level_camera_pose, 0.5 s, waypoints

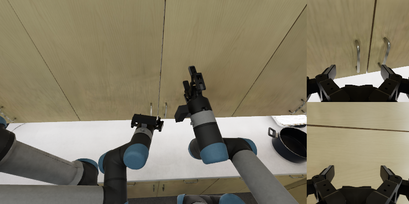R 135 351 446, -18 -28 94, 2 -96 -28, 85. L -9 612 444, 14 44 89, 99 0 -15, 85. Camera 1074, 1 75 67, 100 -2 0
R534588361482472594502404472085 L498653361514544589599500485085

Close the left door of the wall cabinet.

done
